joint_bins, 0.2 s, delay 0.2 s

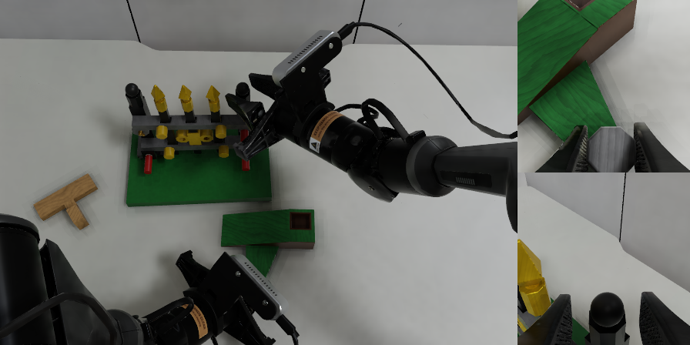R joints 29 114 -53 -25 -42 10, 414 6 170, 65 70 -28, 74 -68 3, 37. L joints -68 119 -26 -23 -50 0, 193 -7 27, 53 -55 -65, -72 -70 0, 24. Camera 11 -14 700, 47 0 -89, 1 -100 0

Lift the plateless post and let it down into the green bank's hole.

128 128 128 128 128 128 95 128 128 128 128 128 128 29
